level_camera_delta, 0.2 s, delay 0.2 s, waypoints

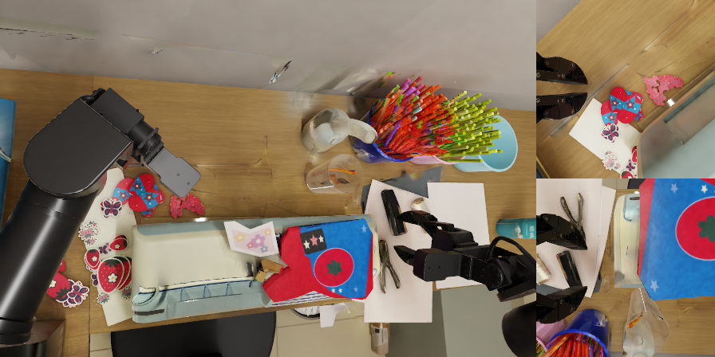R 550 693 -9, -8 97 24, -5 -25 97, 60. L -25 760 143, 0 100 1, -61 1 -79, 13. Camera 842, 32 94 13, 95 -32 0

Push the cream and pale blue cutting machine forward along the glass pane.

R500500501500500501499 L489456495501500500547
